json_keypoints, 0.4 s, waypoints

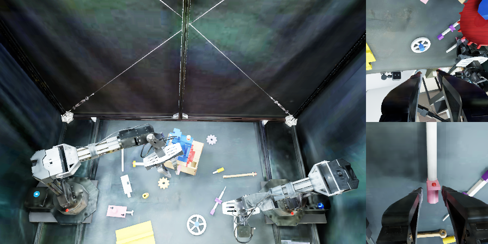R -37 -248 38, 1 0 -100, -1 100 0, 26. L 68 30 233, -35 -38 -85, 36 -90 25, 20. Camera -214 21 1231, 45 -3 -89, 0 -100 3
{"right": {"points": [-37.9, -248.2, 158.0, -36.4, -271.4, 38.0, -36.8, -225.1, 38.0]}, "left": {"points": [110.7, 75.8, 335.7, 75.7, 12.2, 238.1, 61.3, 47.6, 228.2]}}

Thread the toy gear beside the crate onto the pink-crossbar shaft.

{"right": {"points": [-38.2, -246.8, 186.0, -37.0, -269.2, 65.7, -37.3, -221.6, 66.3]}, "left": {"points": [110.8, 75.8, 335.5, 75.7, 12.0, 238.0, 61.2, 47.9, 228.0]}}
